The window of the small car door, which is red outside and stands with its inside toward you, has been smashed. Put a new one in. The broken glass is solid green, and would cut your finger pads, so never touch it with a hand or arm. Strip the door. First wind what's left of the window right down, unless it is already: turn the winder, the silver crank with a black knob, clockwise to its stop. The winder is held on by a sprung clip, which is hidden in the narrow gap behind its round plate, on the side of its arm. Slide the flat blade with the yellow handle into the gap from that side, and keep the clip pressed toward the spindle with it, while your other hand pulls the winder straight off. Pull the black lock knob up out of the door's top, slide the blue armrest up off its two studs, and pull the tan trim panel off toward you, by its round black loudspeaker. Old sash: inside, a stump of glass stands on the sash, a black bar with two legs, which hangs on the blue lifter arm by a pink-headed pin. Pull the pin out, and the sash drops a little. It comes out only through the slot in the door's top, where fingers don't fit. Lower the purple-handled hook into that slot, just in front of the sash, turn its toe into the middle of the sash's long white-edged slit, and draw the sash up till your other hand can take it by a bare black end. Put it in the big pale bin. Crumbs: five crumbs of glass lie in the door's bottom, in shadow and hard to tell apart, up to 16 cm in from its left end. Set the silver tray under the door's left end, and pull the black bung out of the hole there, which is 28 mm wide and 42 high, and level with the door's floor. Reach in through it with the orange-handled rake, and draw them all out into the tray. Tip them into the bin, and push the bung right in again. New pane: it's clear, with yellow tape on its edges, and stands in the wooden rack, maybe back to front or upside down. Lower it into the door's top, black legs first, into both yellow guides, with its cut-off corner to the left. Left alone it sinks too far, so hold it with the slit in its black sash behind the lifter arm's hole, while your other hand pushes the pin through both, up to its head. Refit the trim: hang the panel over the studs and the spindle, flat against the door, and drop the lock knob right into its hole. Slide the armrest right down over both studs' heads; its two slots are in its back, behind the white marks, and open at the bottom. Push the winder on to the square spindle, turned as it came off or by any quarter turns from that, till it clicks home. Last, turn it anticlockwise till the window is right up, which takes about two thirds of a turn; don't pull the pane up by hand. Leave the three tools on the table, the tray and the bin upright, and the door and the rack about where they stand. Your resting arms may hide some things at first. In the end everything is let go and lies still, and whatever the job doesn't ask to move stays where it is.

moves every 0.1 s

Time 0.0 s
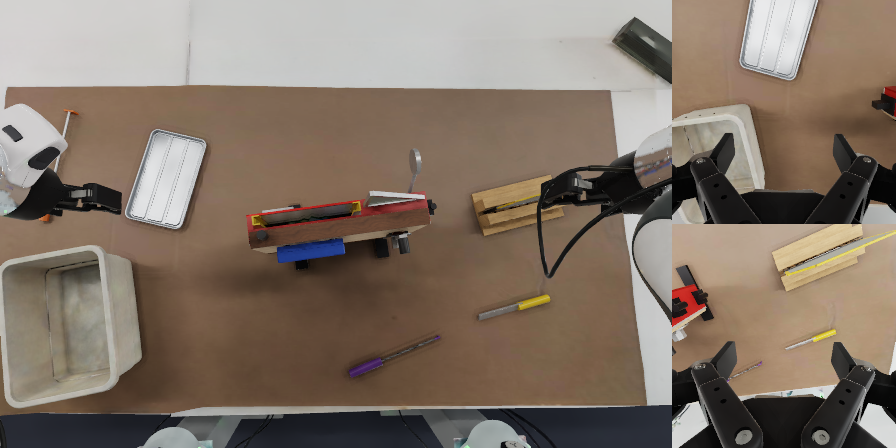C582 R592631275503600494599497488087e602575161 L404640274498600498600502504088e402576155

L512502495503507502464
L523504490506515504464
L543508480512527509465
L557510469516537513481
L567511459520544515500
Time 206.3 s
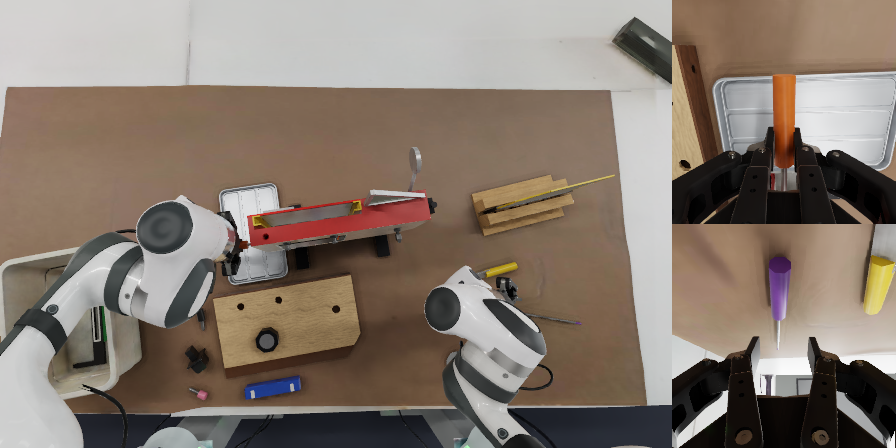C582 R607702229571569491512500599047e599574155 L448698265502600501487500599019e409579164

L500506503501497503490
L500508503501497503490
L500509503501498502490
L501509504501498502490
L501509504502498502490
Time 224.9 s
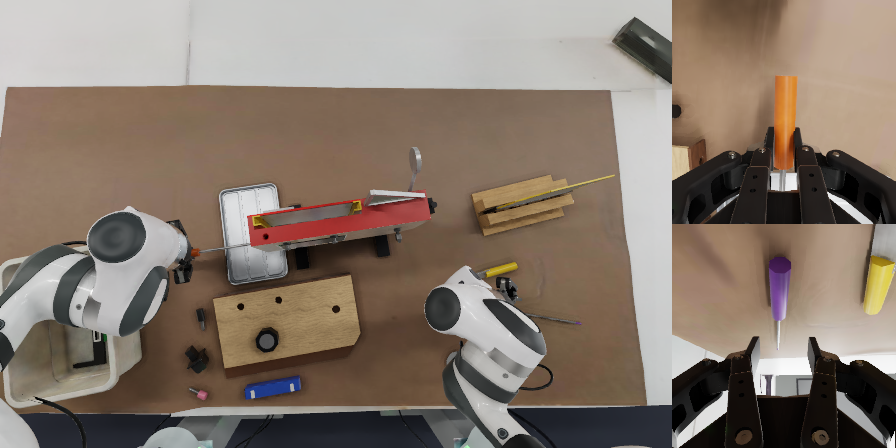C582 R607702229571570491512500599047e599574155 L420701260489599499480499598019e405577159

L502501502
hold
L499499502
L499498501
L499498501
L499498501
L499498501
L499498501
L499498501
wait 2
L497498501
L495498501500500501490
L494498501
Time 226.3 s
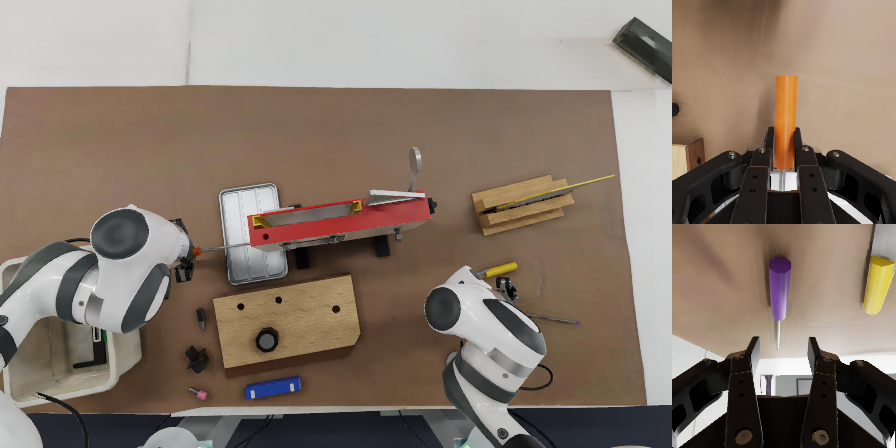C582 R607702229571570491512500599047e599574155 L420702261489599498480500598019e405577160

L493498500
L494499497
L495500495
L495500495
L494500494
L493500496
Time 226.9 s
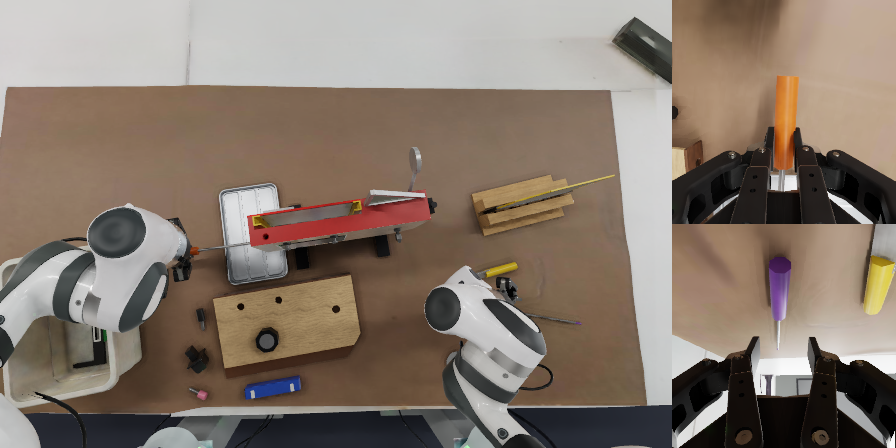C582 R607702229571570491512500599047e599574155 L419701261489599498479500598019e405577160

L492500497
L492500497
L492500497
L492500495
L492500494
L490500493
L489500492
L487500493
L486500494500501502490
L486500494
L486500494
L486500494
L486500494
L486500494
L486500494
L486500494
L486500494
L486500494
L486500494
L486500494
L486500494
L486500494
L491499495
L496499495500500501490
L500497496500499500490
L504495497
L504490496
L504485496
L499484495
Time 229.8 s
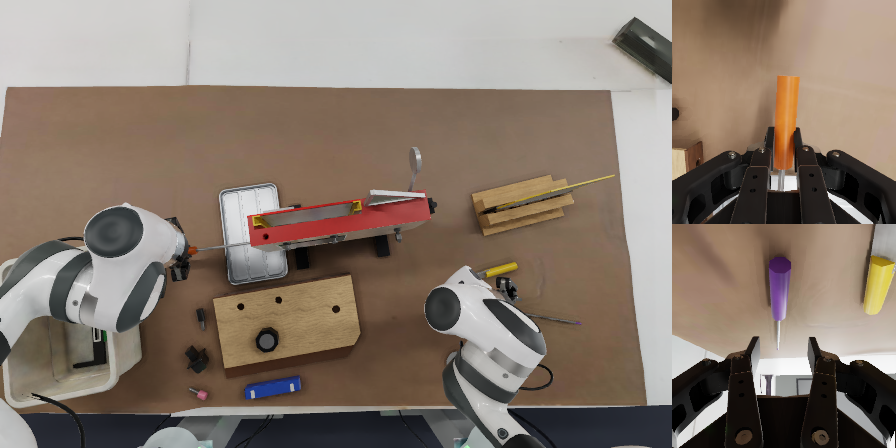C582 R607702229571570491512500599047e599574155 L418700261488599498479499598019e405577160

L494484494
L488489492
L482492491
L480495492
L484498492
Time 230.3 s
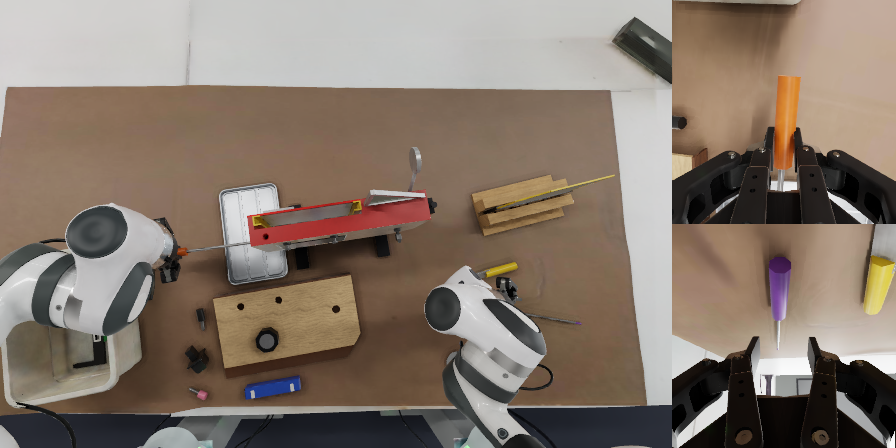C582 R607702229571570491512500599047e599574155 L413697260487599497477500597019e404576157

L490499494
L493500496
L492500497
L492500499
L489500499
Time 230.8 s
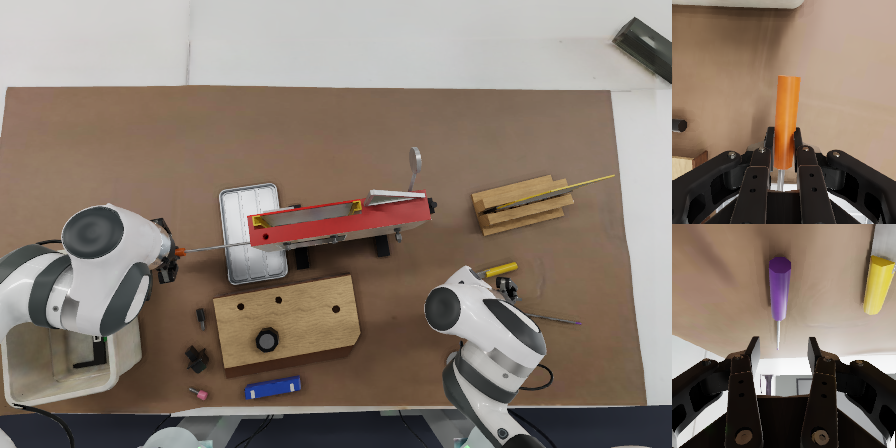C582 R607702229571570491512500599047e599574155 L413697260487599497477500597019e404576157

L486500498
L484500498
L481500498
L480503497
L479505497
L479508496
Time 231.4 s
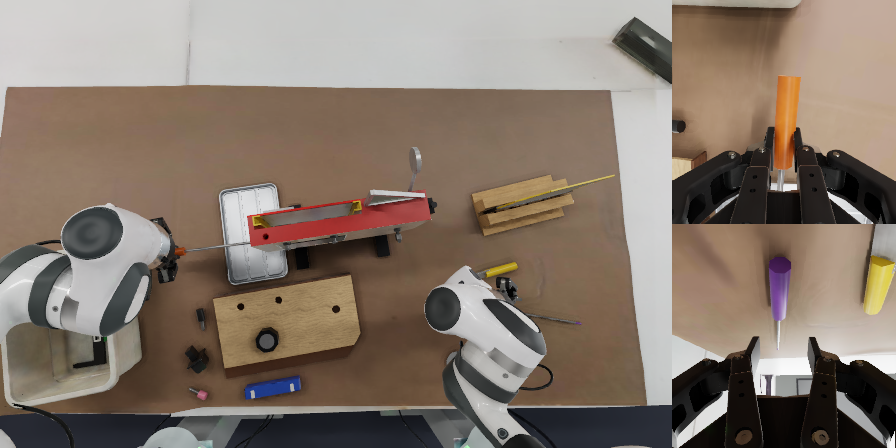C582 R607702229571570491512500599047e599574155 L413697260488599498478499598019e404576157

L479511495
L480514494
L480517494
L480515494
L480513494
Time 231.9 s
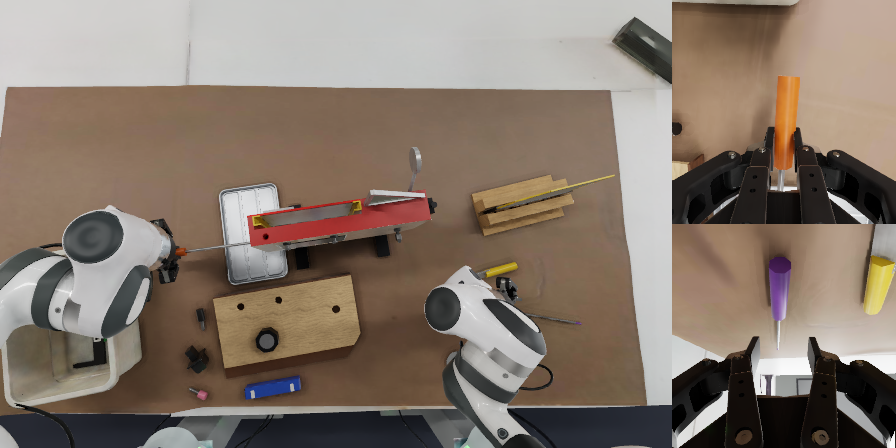C582 R607702229571570491512500599047e599574155 L413699260488599499478498598019e404576157

L480511495
L480510495
L480510495
L480510495
L480510495
L480510495
L480510495
L480509495
L480509495
L480509495
L480509495
L500500500500500500490
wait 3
L502501500
L505503499500500499490
L507504499
L510505498499499498490
L511507497
L512508497
L512509496
L513511495
L513511495
L513510496
L513509497
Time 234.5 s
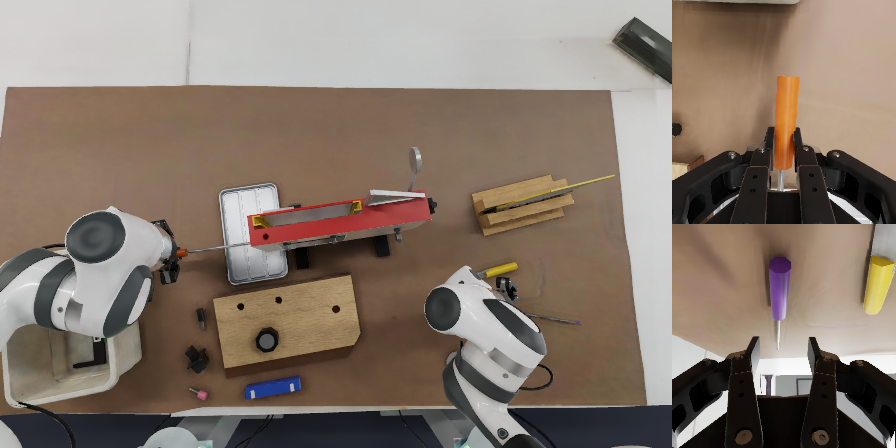C582 R607702229571570491512500599047e599574155 L413700260488599499478499598019e404576158

L513508497
L512508497
L512508497
L512507498
L510505498
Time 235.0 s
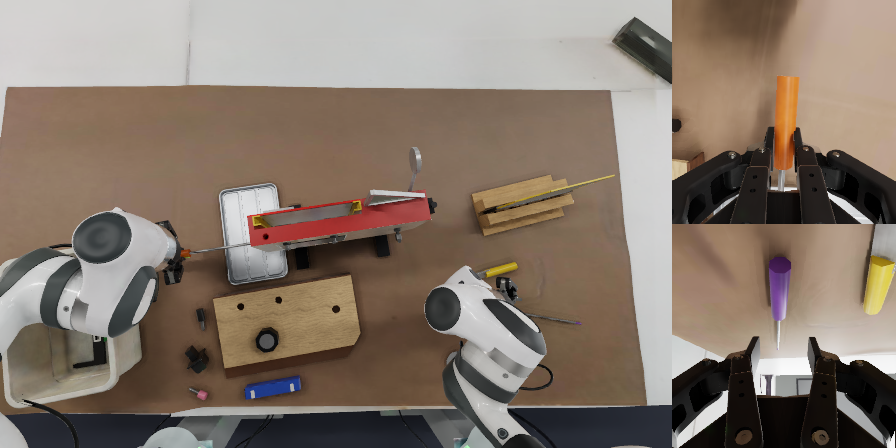C582 R607702229571570491512500599047e599574155 L414701260489599498477499597019e404577158

L506503498
L503501499
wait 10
L496499499
L494499499
L492499498
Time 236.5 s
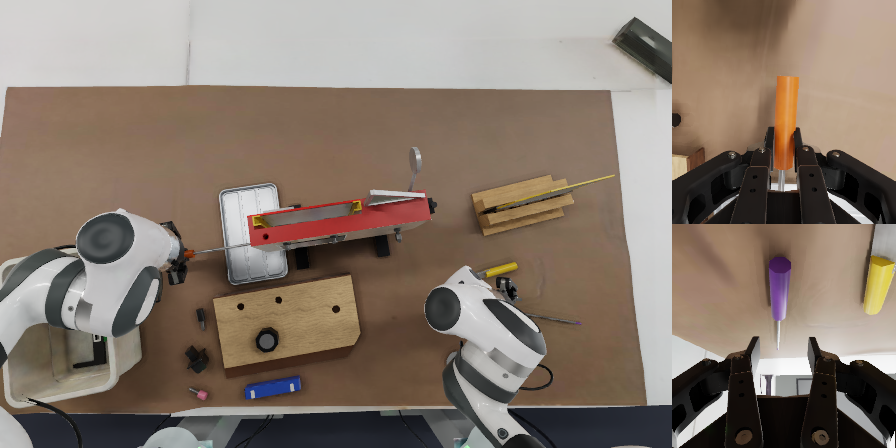C582 R607702229571570491512500599047e599574155 L416702259490599498477499597019e404577159

L490499498
L489499497
L489499497
L488499497
L488499497500500501490
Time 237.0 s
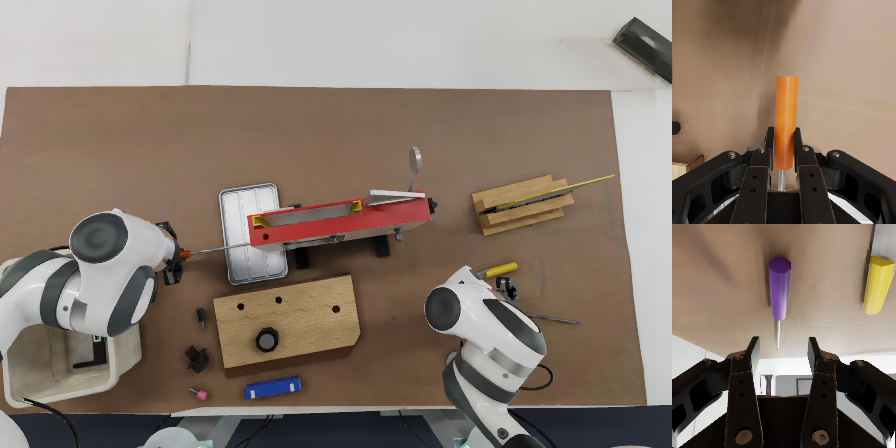C582 R607702229571570491512500599047e599574155 L413703259490599498477500597019e404577159

L490498497
L493498497
L494498498
L494498498
L494498498
L494498498
L494498498
L494498498
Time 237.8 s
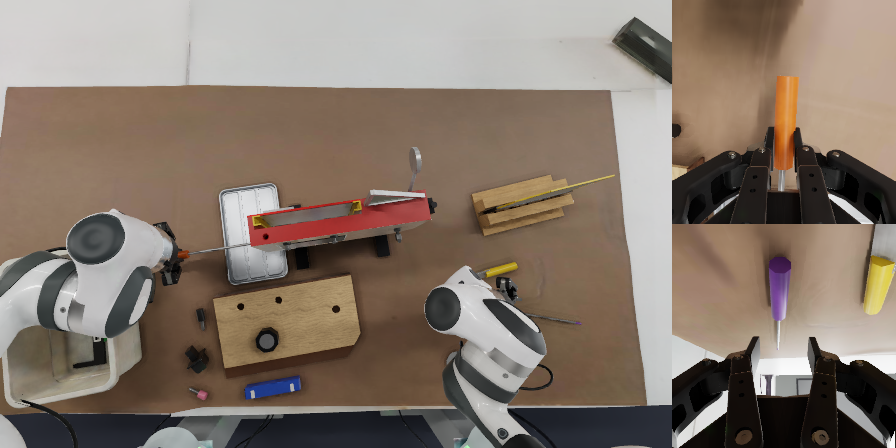C582 R607702229571570491512500599047e599574155 L413702259490599498477500597019e404577158

L494499498
L494500498
L494501498
L494502498
L494502498
L497501498
L500501498
L504500498
L507500498
L508500497
L509500496
L510500494
L510500493
